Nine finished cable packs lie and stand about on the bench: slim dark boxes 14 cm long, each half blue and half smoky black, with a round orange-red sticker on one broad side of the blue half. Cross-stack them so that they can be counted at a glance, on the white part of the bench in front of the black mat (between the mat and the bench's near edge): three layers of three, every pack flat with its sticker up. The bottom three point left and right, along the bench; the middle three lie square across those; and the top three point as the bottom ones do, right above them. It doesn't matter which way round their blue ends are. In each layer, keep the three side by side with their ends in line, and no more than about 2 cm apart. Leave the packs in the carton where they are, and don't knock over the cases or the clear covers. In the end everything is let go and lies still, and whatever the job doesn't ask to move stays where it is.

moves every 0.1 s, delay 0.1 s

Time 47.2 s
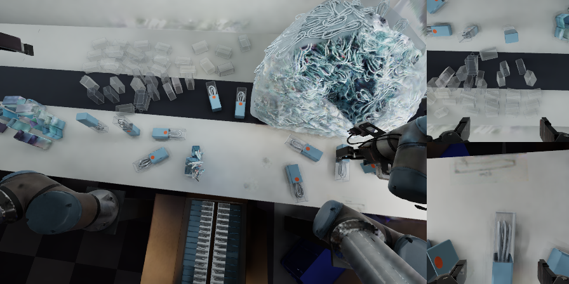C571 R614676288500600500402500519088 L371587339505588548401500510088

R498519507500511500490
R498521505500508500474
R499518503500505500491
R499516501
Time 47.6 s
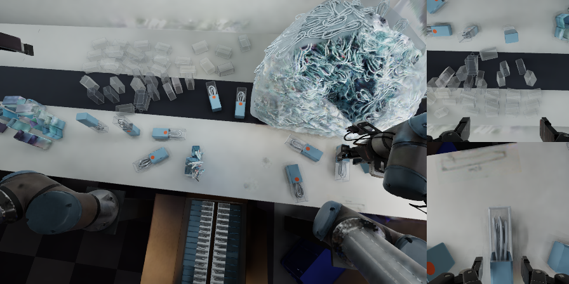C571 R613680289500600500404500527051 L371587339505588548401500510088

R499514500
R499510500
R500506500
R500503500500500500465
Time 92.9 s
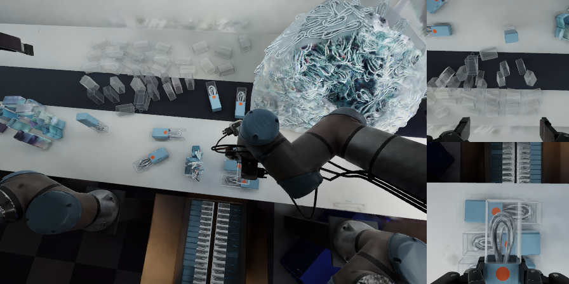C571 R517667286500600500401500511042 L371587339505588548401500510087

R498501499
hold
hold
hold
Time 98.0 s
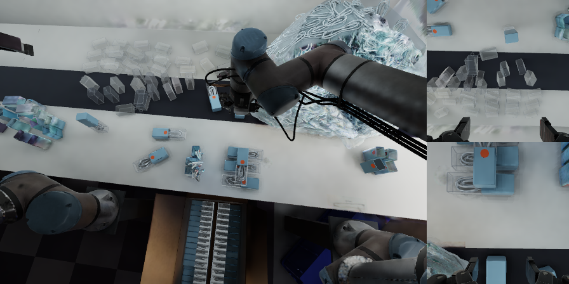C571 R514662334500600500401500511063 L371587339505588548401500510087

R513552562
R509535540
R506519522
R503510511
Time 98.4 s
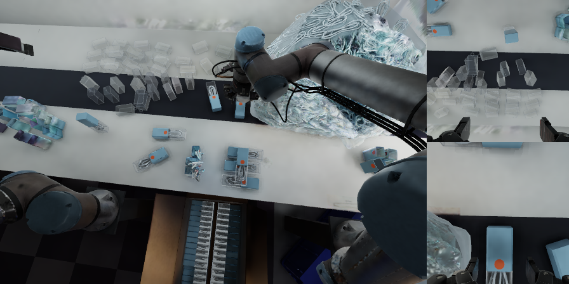C571 R517675351500600500401500510063 L371587339505588548401500510087

R502505505
R501503503
hold
hold
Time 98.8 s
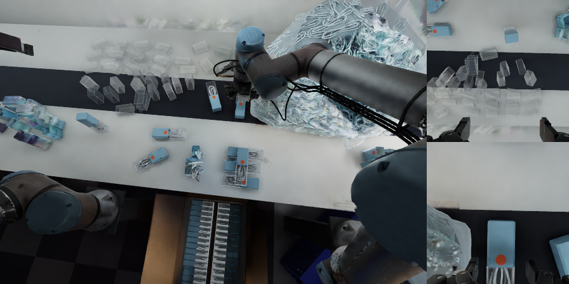C571 R517677353500600500400500510063 L371587339505588548401500510087

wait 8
R500505499
R500511499500499500500
R500514499
R500519499
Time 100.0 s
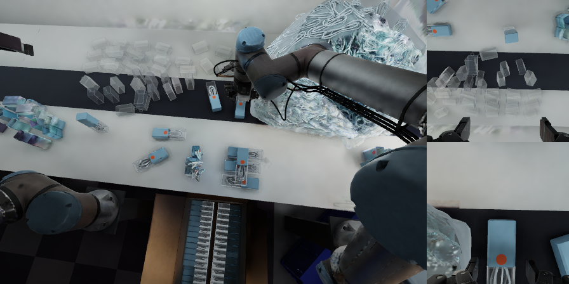C571 R517678353500600500400500510063 L371587339505588548401500510087

R500523499
R500525499
R500524499
R500522499
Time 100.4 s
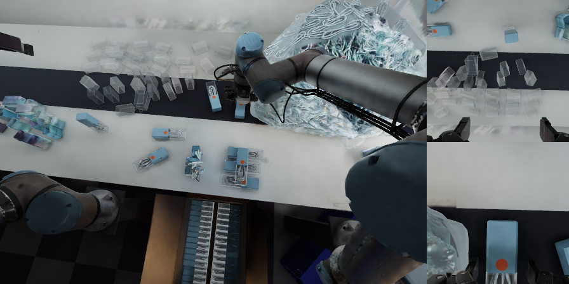C571 R517682353500600500400500509063 L371587339505588548401500510087

R500519499
R500514499
R500510500
R500506500500499500466
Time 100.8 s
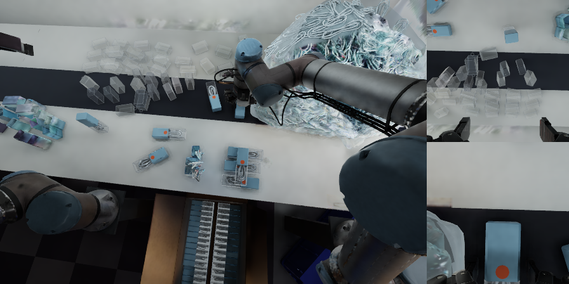C571 R517687353500600500400500509063 L371587339505588548401500510087

R500504500500499500466
R501502500500499500466
hold
R501501499500500500476
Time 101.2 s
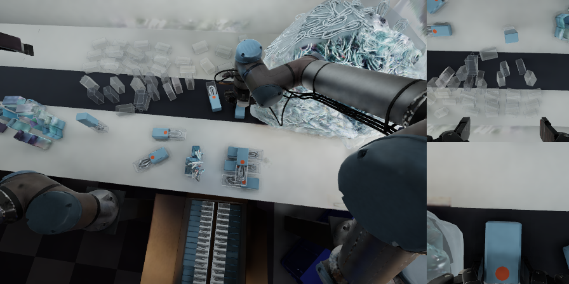C571 R517687353500600500400500509047 L371587339505588548401500510087

R501501499500500500486
R500500499499500500486
R500500499499500500486
R500493499
R500487500
R500470500
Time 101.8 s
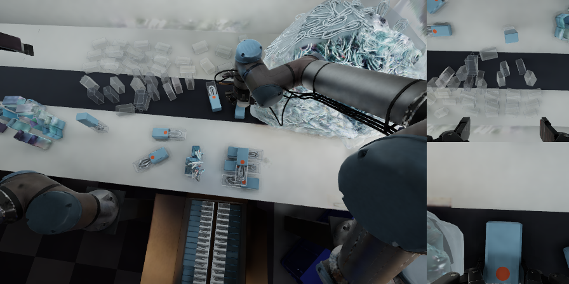C571 R517687352500600500400500508042 L371587339505588548401500510087

R500453501
R500445492
R500442482
R500442463
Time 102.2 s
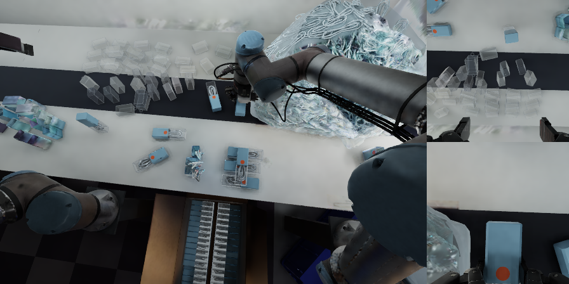C571 R517678352500600499400500508042 L371587339505588548401500510087

R500443446
R502448438
R503453435500501500490
R503462445
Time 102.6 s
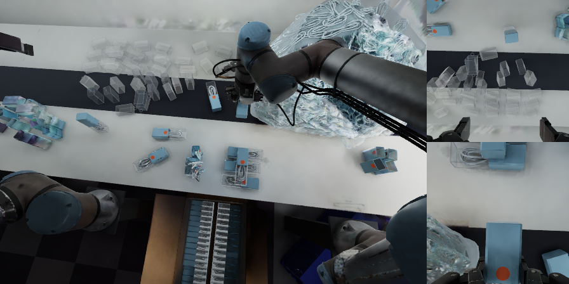C571 R518664341500600500400500508042 L371587339505588548401500510087

R503471455
R502481470
R502488482
R501494490
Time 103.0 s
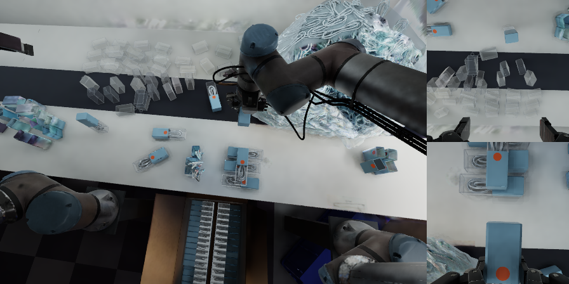C571 R518657330500600500400500509042 L371587339505588548401500510087

R501497495
R500498498
hold
hold
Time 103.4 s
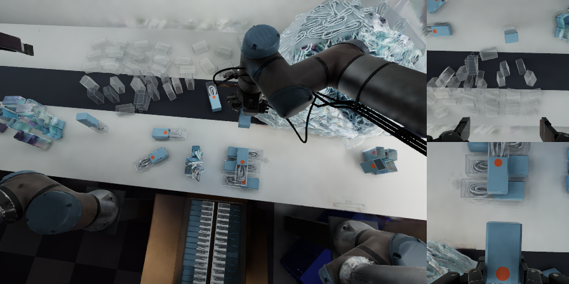C571 R518655328500600500400500509042 L371587339505588548401500510087

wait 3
R501501493
R503504475
R508509449
R514516420500501500490
R521522396
R527528382
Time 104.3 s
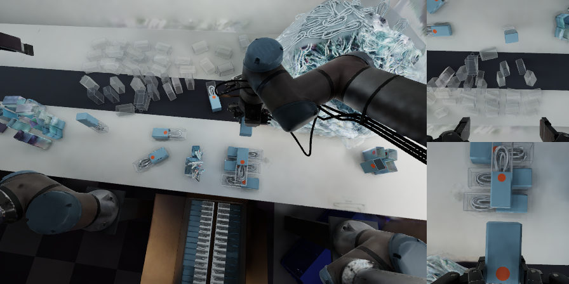C571 R520657317500600500400500509042 L371587339505588548401500510087

R523524405
R526526407
R526526417500501500490
R523523431
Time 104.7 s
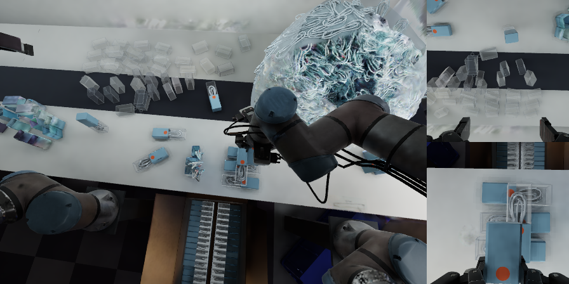C571 R526663293500600500401500510042 L371587339505588548401500510087

R517517451
R511511470
R506506484
R503503492
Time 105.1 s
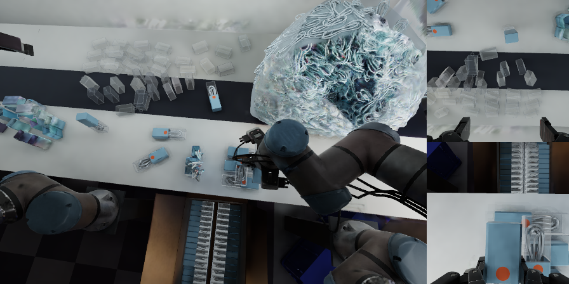C571 R530667279500600500401500511042 L371587339505588548401500510087

R501502497
hold
R499500502
R499499503
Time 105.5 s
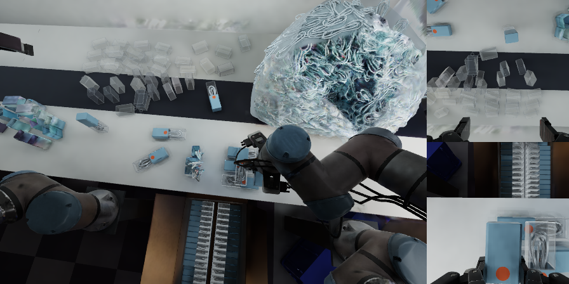C571 R531668277500600500401500511042 L371587339505588548401500510087

R499499503
R499499503
R499499503
hold
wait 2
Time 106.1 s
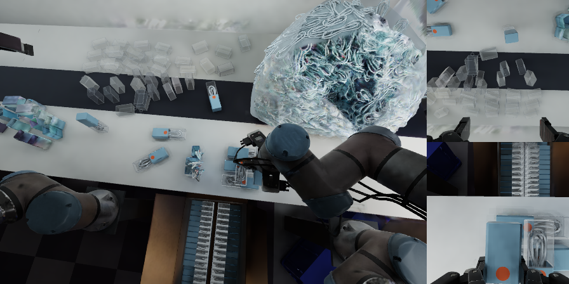C571 R531668278500600500401500511042 L371587339505588548401500510087

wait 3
R500506499
R500512499
R499517499
R499521499
R498523499
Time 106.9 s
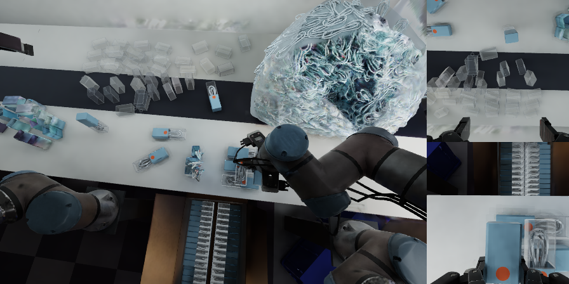C571 R531670278500600500401500511042 L371587339505588548401500510087

R497524499
R497525499
R497521499
R498517499
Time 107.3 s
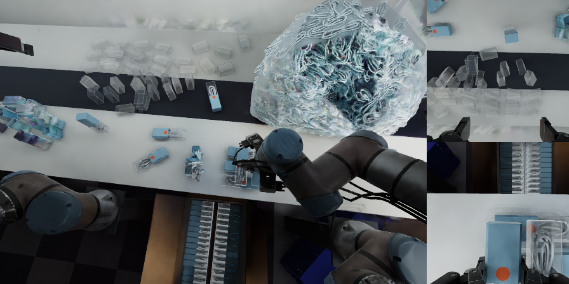C571 R530675278500600500401500511042 L371587339505588548401500510087

R498514499
R499510499
R499507499
R502504499500500500514
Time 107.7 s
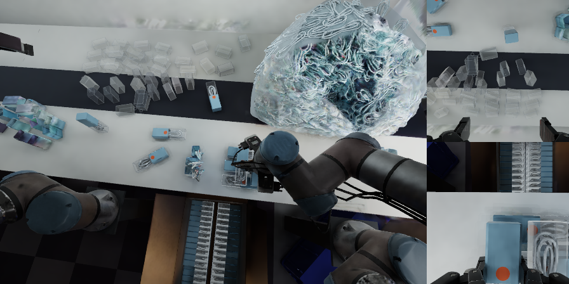C571 R530679278500600500401500511042 L371587339505588548401500510087

R505502499500500500513
R505501499500500500513
R505500499500500500513
R504492500500500500512
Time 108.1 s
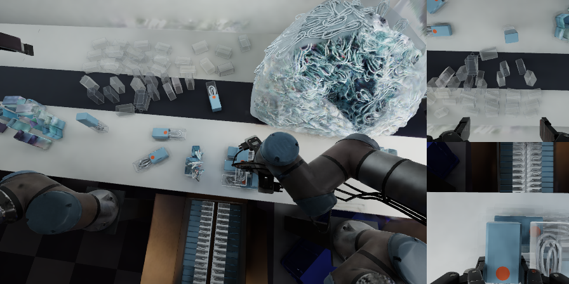C571 R530680278500600500401500511049 L371587339505588548401500510087

R502484500
R502467500
R500452501
R504444509501500501500
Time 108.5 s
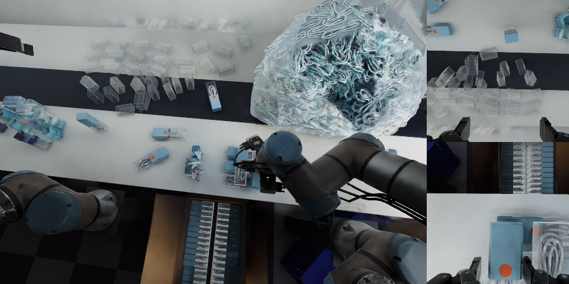C571 R531676278500600499401500511055 L371587339505588548401500510087

R508441518501500502500
R518442534502500504507
R526443547502500505507
R535443556503500506507
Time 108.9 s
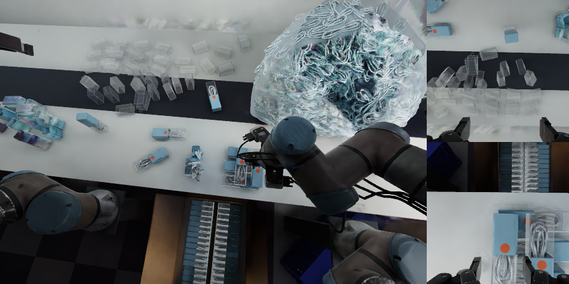C571 R533663282499600500401499511055 L371587339505588548401500510087

R541444561504500507507
R533457547503500505500
R537457546504500505500
R541456545505500505500
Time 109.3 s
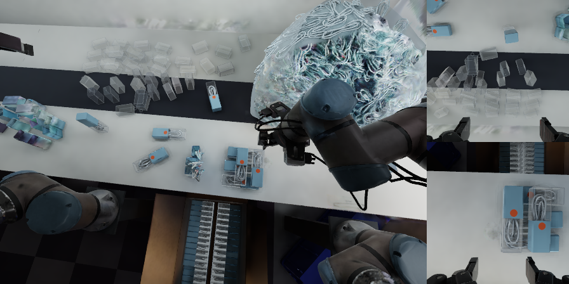C571 R541651295494600503401494511063 L371587339505588548401500510087

R548452547506500505500
R555448549507500505500
R544459537505500503500
R544461532505500503500
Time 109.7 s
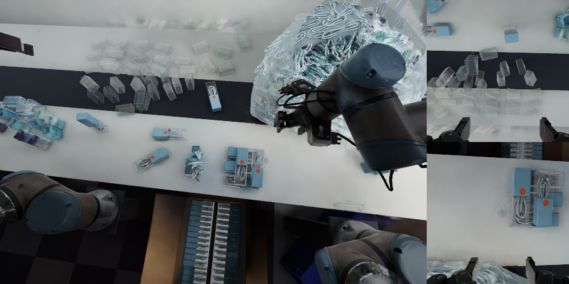C571 R552640306490599507401489510063 L371587339505588548401500510087

R543463528505500502500
R538468524505500502500
R533472520504500502500
R523480513503500501500
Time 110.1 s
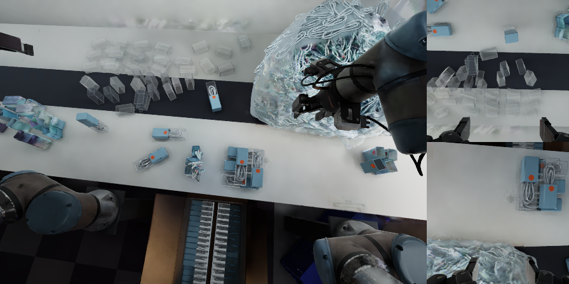C571 R562632314488599511401487510063 L371587339505588548401500510087

R515487508
R508492504
R504495502
R502497501
